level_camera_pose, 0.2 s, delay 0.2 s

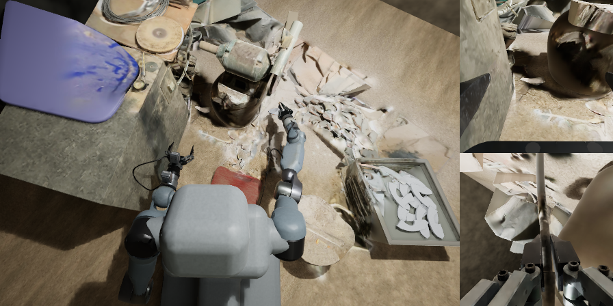R 305 1236 709, -18 32 93, -80 50 -33, 9. L -246 1060 379, 17 27 95, 98 0 -17, 101. Camera 1421, -1 96 30, 100 1 0
R576809427482532593420550467009 L438765345517527595598500483101

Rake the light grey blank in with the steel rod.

R573813416482533593420550467000
